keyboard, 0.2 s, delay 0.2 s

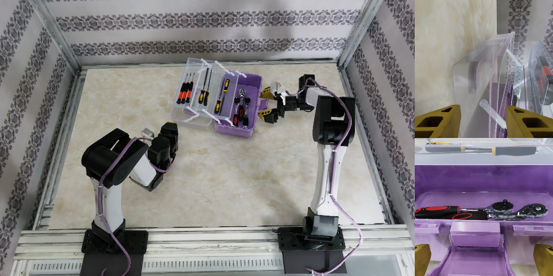R 190 918 667, -95 28 15, 17 2 99, 84. L -140 906 554, 17 27 95, 8 -96 26, 34. Camera 965, -2 87 49, 100 2 0

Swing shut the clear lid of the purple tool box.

L> d2 f2 w10
